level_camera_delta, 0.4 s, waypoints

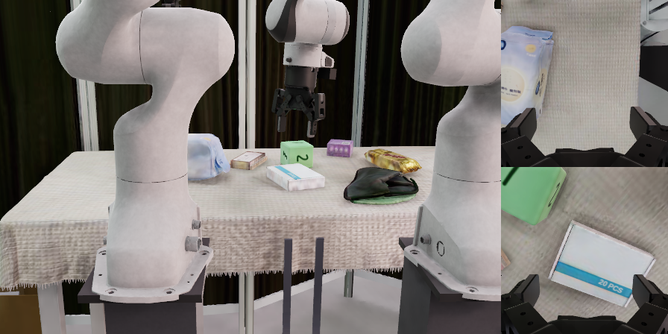R 111 259 1285, -7 99 -7, 70 0 -71, 85. L -158 68 1150, 2 100 1, 3 1 -100, 85. Camera 375, 0 26 97, 100 0 0

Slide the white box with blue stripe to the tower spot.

R514555520507480494500
